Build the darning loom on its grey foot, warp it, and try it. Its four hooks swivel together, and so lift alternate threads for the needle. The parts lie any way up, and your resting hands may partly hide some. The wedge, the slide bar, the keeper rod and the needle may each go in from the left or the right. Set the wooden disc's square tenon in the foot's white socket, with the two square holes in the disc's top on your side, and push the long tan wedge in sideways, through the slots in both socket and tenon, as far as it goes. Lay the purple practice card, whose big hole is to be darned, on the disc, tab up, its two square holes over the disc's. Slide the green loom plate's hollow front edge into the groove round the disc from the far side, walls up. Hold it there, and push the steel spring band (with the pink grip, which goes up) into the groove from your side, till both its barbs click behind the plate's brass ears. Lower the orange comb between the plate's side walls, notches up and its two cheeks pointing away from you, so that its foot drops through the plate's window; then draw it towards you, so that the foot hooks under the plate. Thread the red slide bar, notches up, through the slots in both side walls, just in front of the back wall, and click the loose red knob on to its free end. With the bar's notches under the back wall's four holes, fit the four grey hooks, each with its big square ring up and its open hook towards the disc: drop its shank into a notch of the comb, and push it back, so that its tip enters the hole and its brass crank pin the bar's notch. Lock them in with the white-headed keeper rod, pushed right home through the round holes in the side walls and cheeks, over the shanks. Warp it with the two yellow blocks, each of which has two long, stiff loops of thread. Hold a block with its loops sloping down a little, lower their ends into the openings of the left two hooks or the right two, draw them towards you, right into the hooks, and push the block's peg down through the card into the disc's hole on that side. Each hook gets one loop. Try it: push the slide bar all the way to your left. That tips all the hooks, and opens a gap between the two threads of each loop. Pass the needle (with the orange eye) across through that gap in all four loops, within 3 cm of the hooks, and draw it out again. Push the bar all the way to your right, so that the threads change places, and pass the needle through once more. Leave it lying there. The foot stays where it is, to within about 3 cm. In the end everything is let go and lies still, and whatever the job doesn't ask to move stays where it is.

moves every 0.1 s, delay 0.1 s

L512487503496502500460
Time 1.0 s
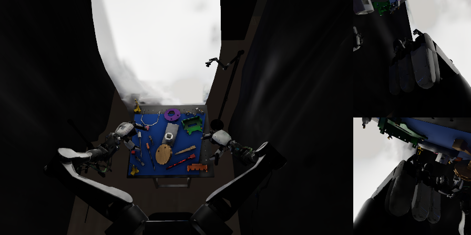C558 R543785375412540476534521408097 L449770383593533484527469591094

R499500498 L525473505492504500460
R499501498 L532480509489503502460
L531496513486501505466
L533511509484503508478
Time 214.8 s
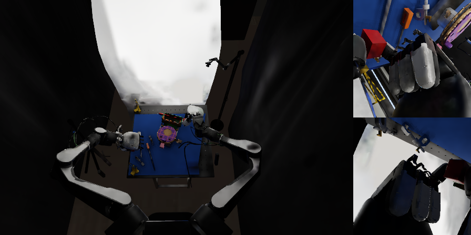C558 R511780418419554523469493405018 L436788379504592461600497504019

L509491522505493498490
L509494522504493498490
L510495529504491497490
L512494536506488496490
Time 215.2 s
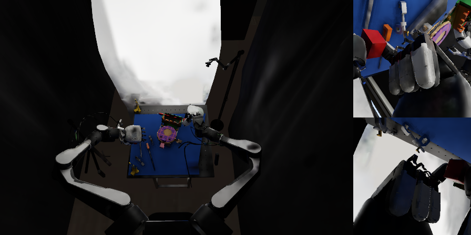C558 R511780418419554523469493405018 L440785389511594468599493515019

L511494537506487497490
L511494537505487497490
L511494534505488497490
L510494534504487497490
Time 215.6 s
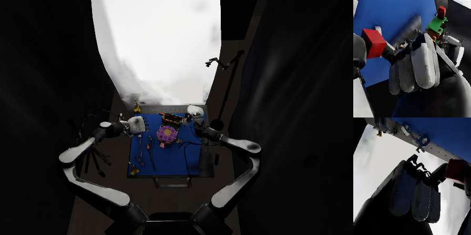C558 R511780418419554523469493405018 L443783403520595478594487532019

L510494535503486497490
L509495531503487497490
L508496531502486497490
L508496534502484497490
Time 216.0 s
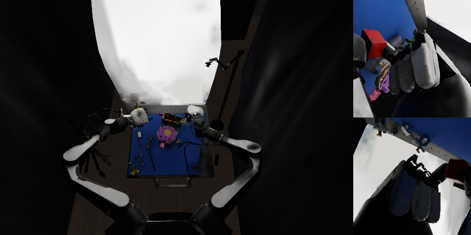C558 R511780418419554523469493405018 L447780415528595486586482549019

L507496526501488498490
L509498524499487498490
L509497530499483498490
L510498531497480497490
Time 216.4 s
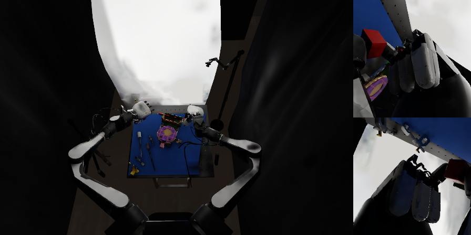C558 R511780418419554523469493405018 L449779426533594493573480566019

L512500527496481497490
L514502521494482498490
L517503516491482498490
L521504509490483499490
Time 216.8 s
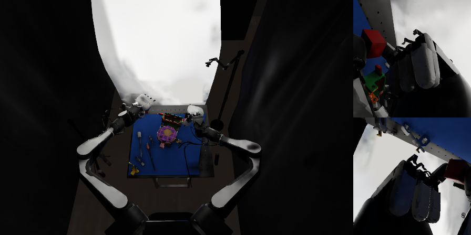C558 R511780418419554523469493405018 L452779435537593495551484584019

L524504504488485499490
L518503501492491499490
L517501499495495499490
L513501497496496500490
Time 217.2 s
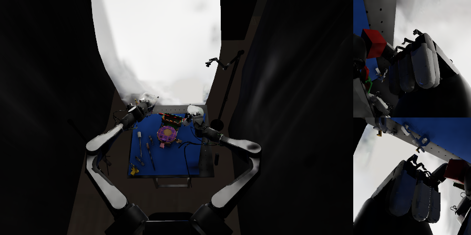C558 R511780418419554523469493405018 L459780435539592490539494592019

L511501497496496500490
L509501498496497500490
L509500498497497500490
L509500498497497500490
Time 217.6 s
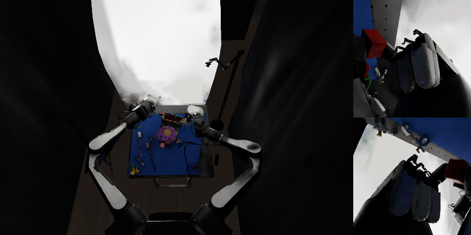C558 R511780418419554523469493405018 L461781434539591487533499594019

L509501498497497500490
L509500498497497500490
L505500499
L503500500
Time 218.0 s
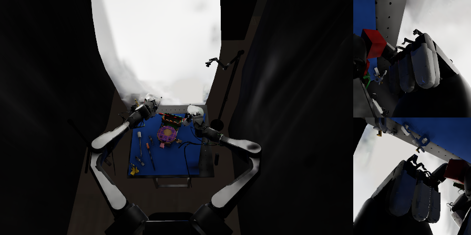C558 R511780418419554523469493405018 L464781434539591485530502595019

hold
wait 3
L503501500500501499490
L506503499
L507503499500501498490
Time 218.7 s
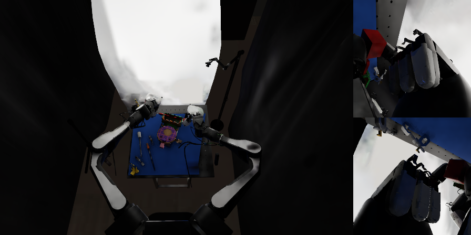C558 R511780418419554523469493405018 L465781433540590485530503595019

L508502498
L507501498
L505501499
L505501499
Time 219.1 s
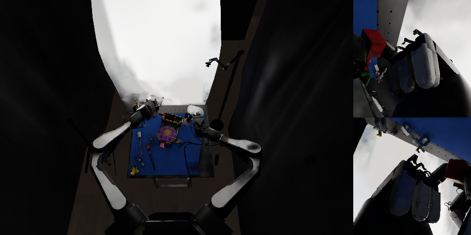C558 R511780418419554523469493405018 L467781433541590485531502595019

L504501499
hold
hold
hold
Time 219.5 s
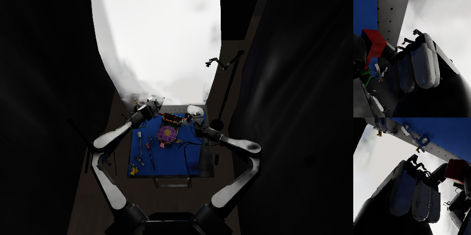C558 R511780418419554523469493405018 L468781433541590485531502595019

hold
L501500499
L502500498
L503500498
L502500498
hold
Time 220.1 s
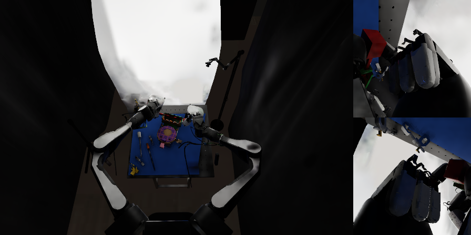C558 R511780418419554523469493405018 L469782432541590485531502595019

hold
hold
hold
L500500499
L501500498
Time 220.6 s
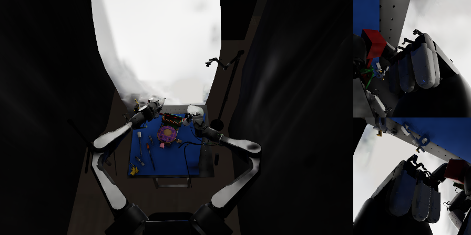C558 R511780418419554523469493405018 L469782432541590485531502595019

L504499500
L506499502500500501490
L505500501
L505500498500499500490
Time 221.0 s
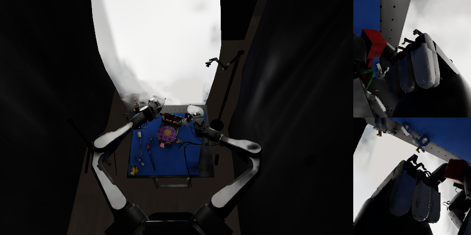C558 R511780418419554523469493405018 L470782432540591485531502595019

L506499498
L507499498
L506499499
L507499499
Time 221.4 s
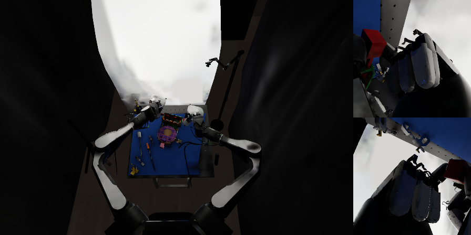C558 R511780418419554523469493405018 L470782432539591486530502595019

L507499498
R497499499 L509500497
R494499498500499500490 L511500497500501498490
R494499499 L512500496500502497490
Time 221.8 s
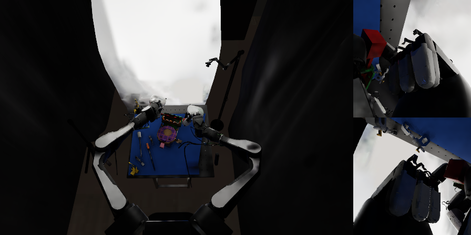C558 R511780418419554523469494405018 L470782432538591486529502596019

R495499499 L512500496499502497490
R495499499 L512500497499502497490
R495499499 L512500497499502497490
R496499499 L512500497499502497490
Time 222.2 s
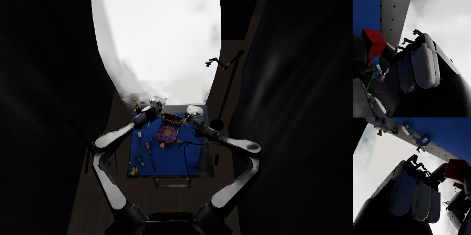C558 R511780418420555523469494405018 L470782432538591486529502596019

R496499499 L512500497499502497490
R496499500 L512500497499501497490
R497499500 L511500497
R496499500 L510500497
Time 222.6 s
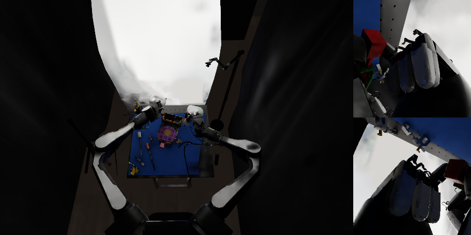C558 R511780418420555523468494405018 L472782431541590485529502596019

R496499499 L504501499
R496499499
R496499499
R497499500
R497499500
R497499500
R499499500500499501521 L500499500
R502500500500498501521 L498499501
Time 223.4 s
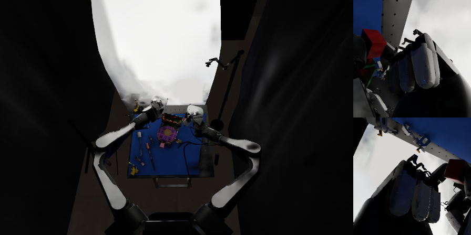C558 R511780418420555523468494405018 L473782431540590485530502595019

R505500500500499501516 L497499501
R504500498500499501510 L496500500
R503501498500499500508 L496500500
R503501498500499499506 L495500500
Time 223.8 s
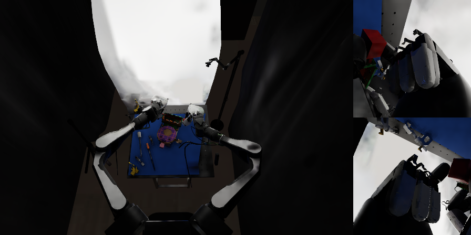C558 R512780419419554523469495405028 L473782431540590485531502595019

R502502498499500500506 L495500500
R502502498499500500505 L496500500
R502502498499500500505 L496500500
R502501498499499499505 L496500500
R502501498500500499505 L496500501
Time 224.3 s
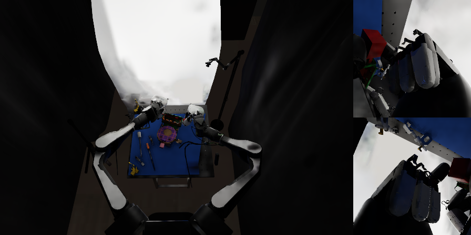C558 R511780419419554522470494405028 L473781431541590485531502595019

R503501500500501500505 L496500501
R503501500500500499505 L496500501
R503501500500500499505 L497500501
R503501501500501499505 L497500501
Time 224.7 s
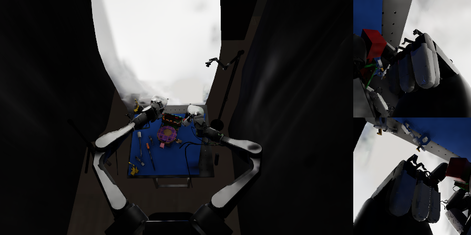C558 R511780418419554522470494405028 L473781431541590484531502595019

R503501501500501499505 L497500501
R503500501500501499505 L498500501
R502500501500500500505 L498500501
R502500501500500500505 L498500501
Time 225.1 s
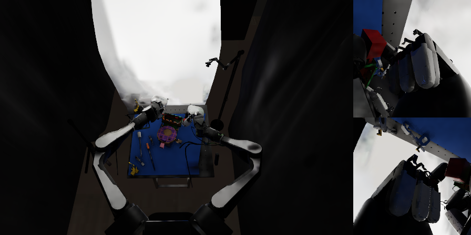C558 R511780418418554522470493405028 L473781431541590484531502595019

R502500501501500499505
R501500501500500500505
R501500501500500500505
R501500501500501500505
R500500500500500500505 L501500500
R500500500500500500505 L503500499
R500500500500500500505 L503500498
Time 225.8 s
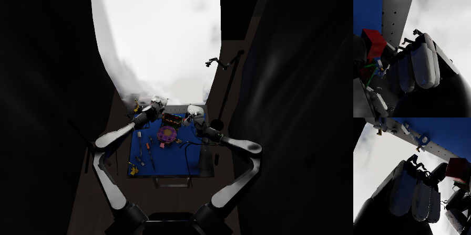C558 R511780418418554522470494405029 L473782431541590485531502595019

R500500500500500500505 L504500498
R500500500500500500505 L504500498
R500500500500500500505 L503500499
L503500499
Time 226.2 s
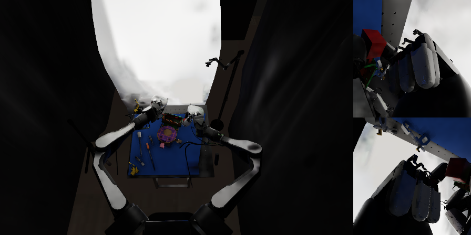C558 R511780418419554522470494405029 L473781431541590485531502595019

L503500499
L503500499
L503500499
L503500499
L503500499
L502501499
L502501499
L502500499
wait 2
R501497499
R503494499
R506489500
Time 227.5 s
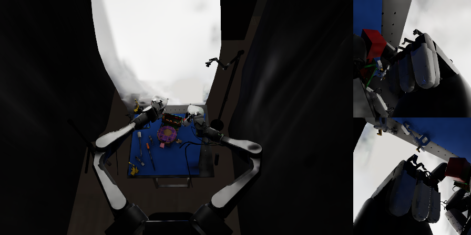C558 R511780418419554522470493405029 L473781431540590485531502595019

R508485500
R512479500
R514475499
R501467502505496504496
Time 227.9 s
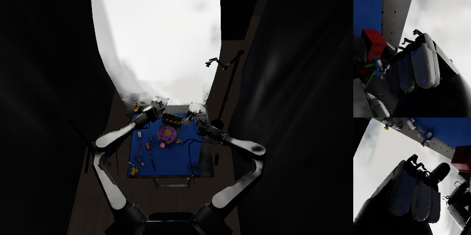C558 R515773417419555521471493405029 L474781431540590485531502595019

R487461505508490508500
R480458506510487508500
R480457507511487507500
R481459508512487505500
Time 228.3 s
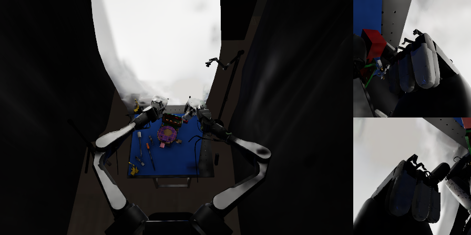C558 R507758419411544513487503401029 L474781431540590485531502595019

R483460509513487504500
R484463512514488502500
R484465514515489500500
R482469514515489498500
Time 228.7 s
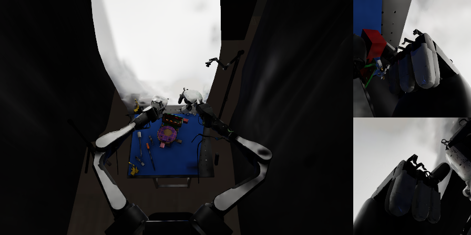C558 R502743424409540506503522402029 L474781431540590485531502595019

R481473513515488497500
R481481512513488495500
R483488512513489491500
R486499512509491489500
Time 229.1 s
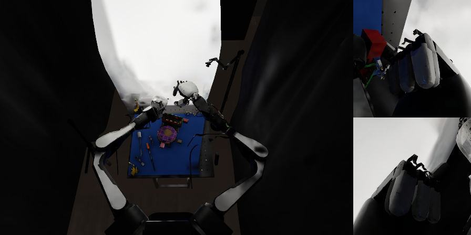C558 R495735428410544500519538410029 L474781431540590485531502595019

R488508512507492486500
R492519513503495485500
R495527514501496483500
R500532514499499483500
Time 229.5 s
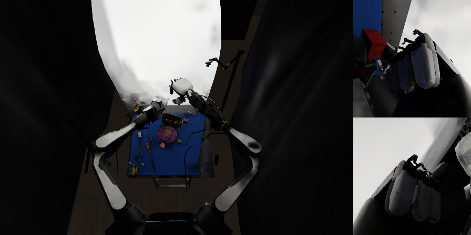C558 R493740434422562496534538414029 L474781431540590485531502595019

R503535513498501483500
R502524509499501488500
R507522510500504487500
R512525512499506487500
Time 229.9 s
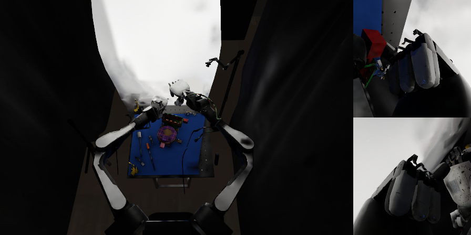C558 R495751437431572494537528411029 L474781431540590485531502595019

R514522513501505486500
R515525511500506487500
R516527511499507488500
R514523509500505488500
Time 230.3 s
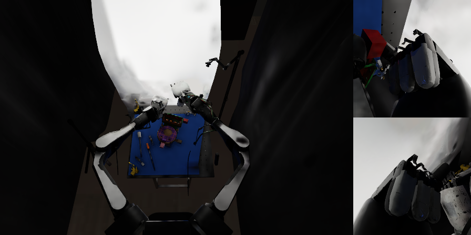C558 R502760442445583499534521408029 L474781431540590485531502595019

R515524507498507489500
R517526507498508489500
R515523506498506490500
R517525503497507490500
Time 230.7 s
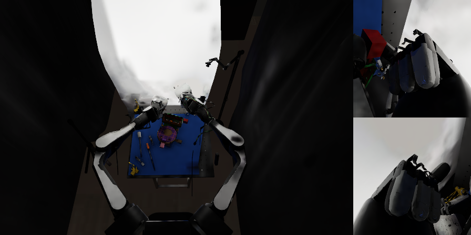C558 R509769445457590501527514405029 L474781431540590485531502595019

R520527502497509490500
R517524501498507491500
R519524498497507491500
R520523497497508492500
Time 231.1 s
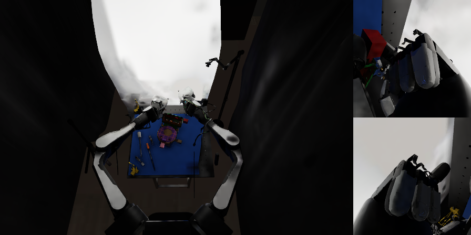C558 R517778445468595502517508402029 L474781431540590485531502595019

R519522497497508493500
R512514498498505495500
R509510497499504496500
R508510496499504497500
